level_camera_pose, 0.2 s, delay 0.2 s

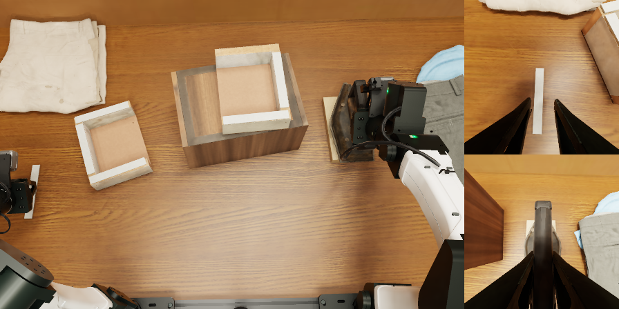R 283 775 374, -2 78 63, 100 -1 5, 26. L -476 852 241, 0 84 55, 100 -2 3, 36. Camera 907, -1 94 35, 100 1 0
R571694343498578563600499505026 L381713310500584555600498503036

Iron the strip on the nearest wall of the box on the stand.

R571701340497581558600499505000
